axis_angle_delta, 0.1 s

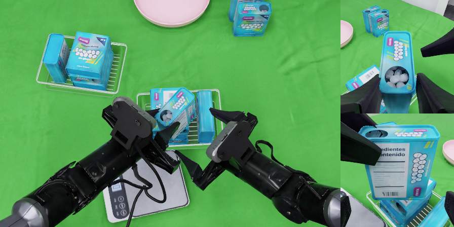R 287 -46 185, 68 63 -38, 71 -70 10, 100. L 304 14 223, 62 -66 -42, -71 -70 3, 34. Camera 12 29 948, 38 -3 -92, -8 -100 0

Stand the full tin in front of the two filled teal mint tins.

right position: 0.4 0.1 0.4; rotation: 0.86 -0.23 -0.46 0.6
left position: 0.2 -0.1 0.2; rotation: -0.68 -0.51 0.52 0.3; gripper: 2.8
